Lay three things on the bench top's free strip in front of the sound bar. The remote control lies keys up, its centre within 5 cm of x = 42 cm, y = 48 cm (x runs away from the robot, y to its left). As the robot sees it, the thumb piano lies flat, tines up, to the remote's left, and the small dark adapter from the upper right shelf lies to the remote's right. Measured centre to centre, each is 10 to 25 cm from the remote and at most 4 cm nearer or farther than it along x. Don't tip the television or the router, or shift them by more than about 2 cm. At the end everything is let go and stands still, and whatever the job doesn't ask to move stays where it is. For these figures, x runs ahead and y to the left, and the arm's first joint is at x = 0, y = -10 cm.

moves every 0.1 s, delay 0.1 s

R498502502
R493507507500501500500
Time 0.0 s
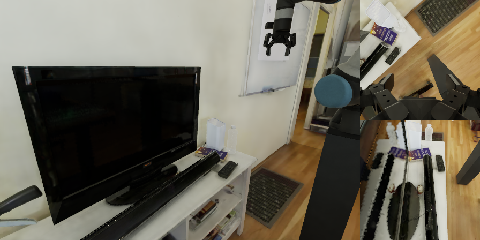C516 R623488485500600501600500503085

R485515514500503500500
R477525520500505500500
R469535524499507500500
R461546526499508500500
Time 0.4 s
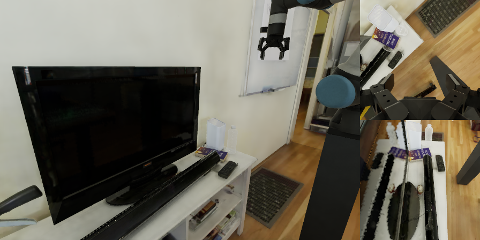C516 R617493491500600502600500499085

R454556526499510500500
R448566522499510500500
R445575516499511500500
R442584507499512500500
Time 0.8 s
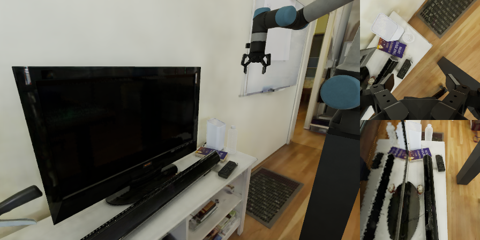C516 R600513500499600502599501487085

R441591498499513500500
R443597487499513499500
R448601477498513499500
R454603466499513499500
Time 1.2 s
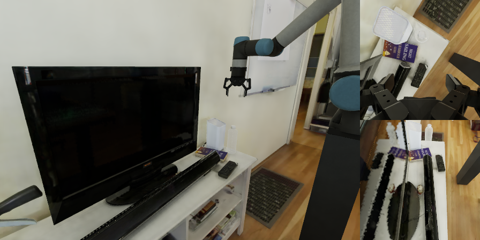C516 R578545500499600502596501471085

R461602458499513500500
R470599451499512500500
R479593447499511499500
R487587445499511499500
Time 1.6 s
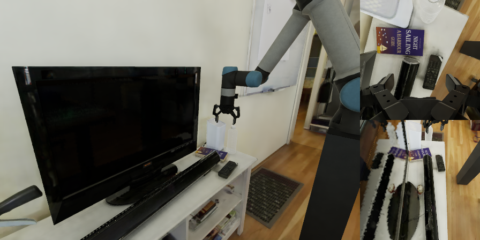C516 R564581486499600501590501456085

R494578446499510499500
R501569449499509499500
R506558454499507499500
R508547461499506499500
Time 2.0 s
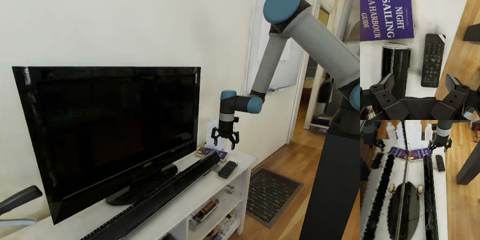C516 R561608468499600501584501445085

R508534470499505499500
R506521481499503499500
R505510490
R504504496
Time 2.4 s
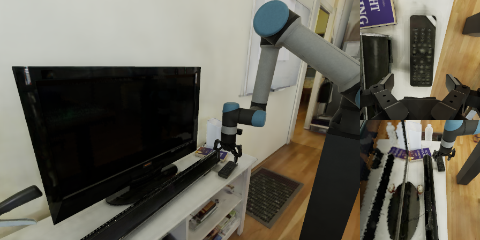C516 R562619459500600500581500441085

R503502497
R503502497
R503502497
R502501498
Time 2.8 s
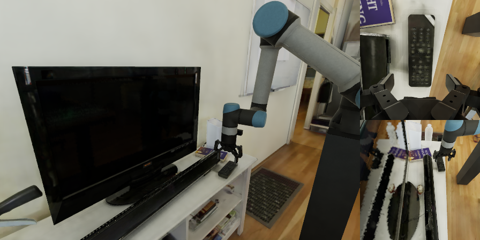C516 R563620458500600500581500441085

hold
hold
R501504501500500500483
R502507502500500500483
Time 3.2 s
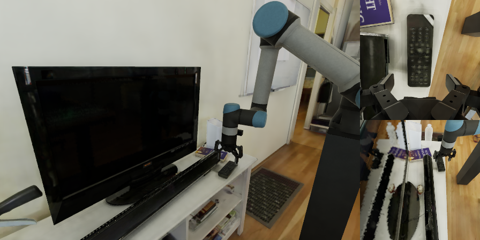C516 R563620458500600500581500441084

R503510504500500500484
R503510505
R502510506
R501507504
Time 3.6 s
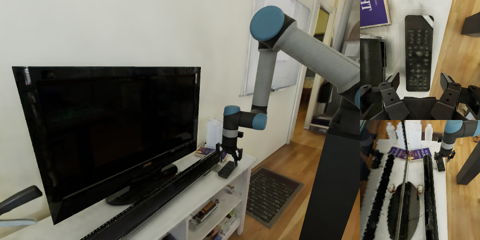C516 R564623459500600500581499441068

R501507504
R501508505
R501510506
R501509506501501501500
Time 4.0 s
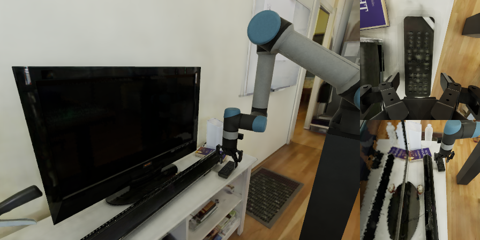C516 R565626460501600499581499441068

R502509506
R502506505
R502506505
R501506505
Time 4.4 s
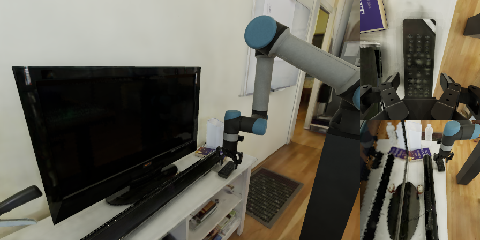C516 R565629461500600500580500440068

R501507505
R501506504
R501505504
R501505504
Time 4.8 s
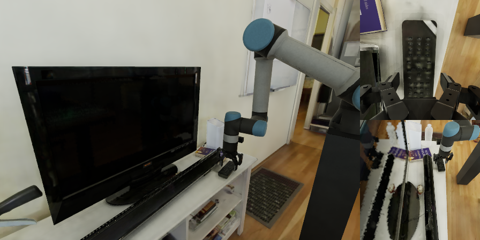C516 R566632462500600500580500440068

R501504504
R500503504
R500503504
R500503504
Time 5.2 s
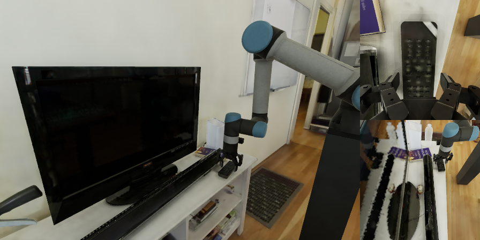C516 R566633462500600500580500440068

R501503503
R500502503
R500502504
R500502504
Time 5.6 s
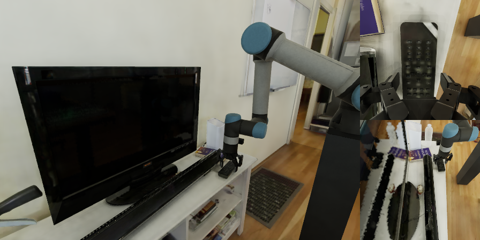C516 R567634463500600500580500440068

R501503504
R500503503
R500502503
R500502503
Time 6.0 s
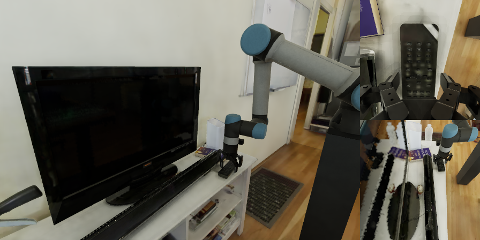C516 R567635463500600500580500440068

R500502503
R501503503
R500502503
R500501503
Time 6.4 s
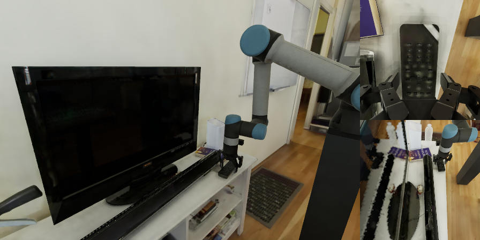C516 R567636463500600500580500440068

R500500503
R500500502
R500500502
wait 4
R500500500500500500460
R500500500500500500460
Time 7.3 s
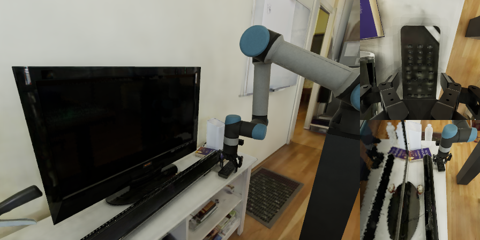C516 R567636464500600500580500440067

R500500500500500500460
R500500500500500500460
R500500500500500500460
R500500500500500499460
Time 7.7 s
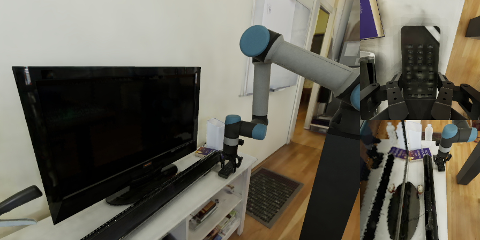C516 R567636464500600500580501440052

hold
hold
hold
hold
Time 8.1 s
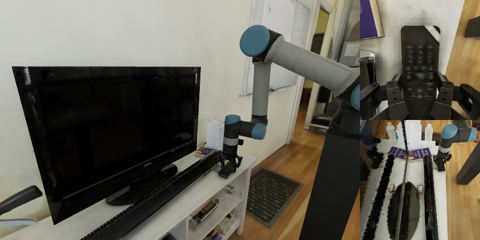C516 R567636464500600500580500440052

R498486496500501500490
R495473492
R487465479500504500490
R480467470500505500490
R475469462500506501490
